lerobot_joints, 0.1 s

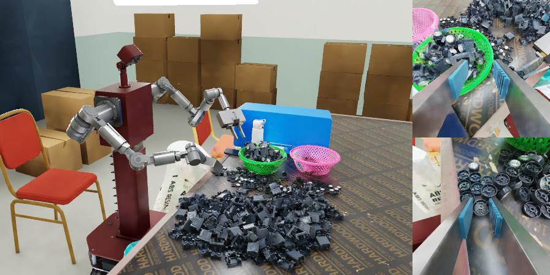R joints -41 92 46 -55 61 59 -45, 486 54 24, 20 68 -70, 96 -29 -1, 23. L joints -130 -73 122 -108 -39 82 -4, 562 220 177, 56 -49 -67, -66 -75 -1, 36. Camera 1034 -1616 863, -32 88 -34, 94 34 0
{"right_j1.pos": -41.4, "right_j2.pos": 91.9, "right_j3.pos": 46.0, "right_j4.pos": -54.5, "right_j5.pos": 60.6, "right_j6.pos": 59.1, "right_j7.pos": -44.6, "right_grip.pos": 31, "left_j1.pos": -130.1, "left_j2.pos": -72.8, "left_j3.pos": 121.6, "left_j4.pos": -107.7, "left_j5.pos": -38.8, "left_j6.pos": 81.7, "left_j7.pos": -4.0, "left_grip.pos": 49}

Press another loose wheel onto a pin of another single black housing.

{"right_j1.pos": -40.2, "right_j2.pos": 91.1, "right_j3.pos": 46.8, "right_j4.pos": -57.2, "right_j5.pos": 60.9, "right_j6.pos": 61.5, "right_j7.pos": -38.0, "right_grip.pos": 0, "left_j1.pos": -130.1, "left_j2.pos": -72.8, "left_j3.pos": 121.6, "left_j4.pos": -107.7, "left_j5.pos": -38.8, "left_j6.pos": 81.7, "left_j7.pos": -4.0, "left_grip.pos": 49}
